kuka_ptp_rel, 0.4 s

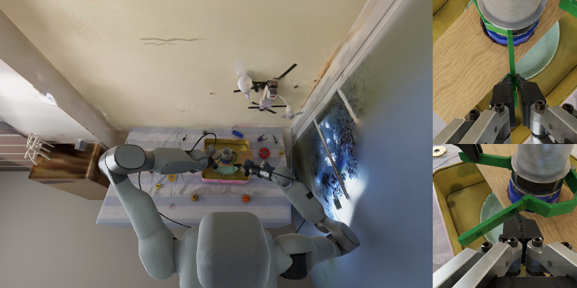R joints -49 36 -1 110 36 -30 -29, 456 -65 126, 41 70 -58, 86 -50 0, 0. L joints -60 -66 115 -111 -128 18 -14, 460 45 133, 26 -25 -93, -70 -72 0, 5. Camera 36 25 1293, 43 1 -90, 0 -100 -1

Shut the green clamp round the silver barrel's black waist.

R: PTP_REL {A1 3.87, A2 2.10, A3 -5.20, A4 0.49, A5 0.96, A6 -1.87, A7 4.27}
L: GRIP(0.0)
